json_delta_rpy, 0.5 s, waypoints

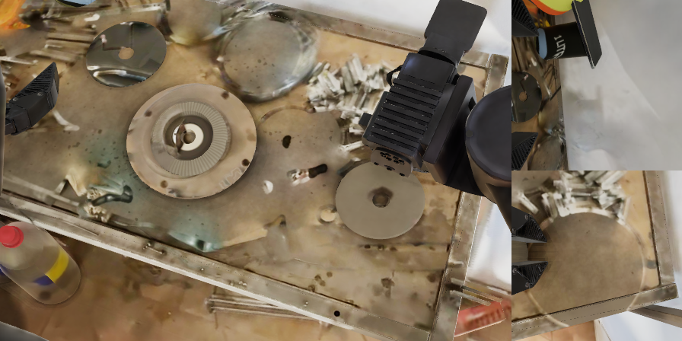R 433 -218 16, 30 -5 -95, -16 -99 0, 23. L 372 232 143, 95 -13 -28, -14 -99 -2, 103. Camera 66 -184 700, 38 18 -91, 32 -94 -5

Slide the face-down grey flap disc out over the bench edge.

{"right": {"position": {"x": -33.2, "y": 4.5, "z": -5.0}, "rotation": {"roll": -0.2, "pitch": 1.3, "yaw": 0.2}}}
